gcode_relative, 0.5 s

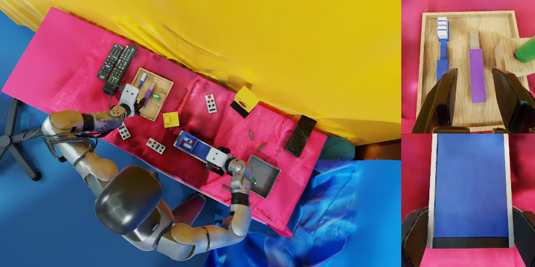R 262 -74 19, -10 60 -79, 99 17 0, 66. L 269 282 66, 71 11 -70, 16 -99 1, 33. Camera 184 -74 1131, 11 8 -99, 62 -78 0

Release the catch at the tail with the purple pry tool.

T1 G91 G1 X0.0 Y0.0 Z0.0 A0.0 B0.0 C0.0 S25.6
T2 G91 G1 X-0.4 Y-0.3 Z-0.5 A0.0 B0.5 C1.3 S31.9
